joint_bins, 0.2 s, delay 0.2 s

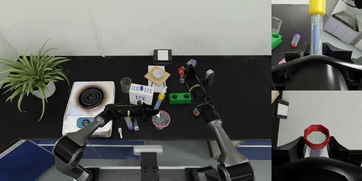R joints 12 77 -70 -27 7 105, 432 -218 394, 98 14 -12, 8 24 97, 38. L joints -32 94 -61 79 -52 90, 272 -69 272, 13 -98 -15, -87 -18 46, 22. Camera -117 17 998, 57 1 -82, 0 -100 -2

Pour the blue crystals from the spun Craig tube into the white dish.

117 141 117 155 139 131 0 128 128 128 128 128 128 0
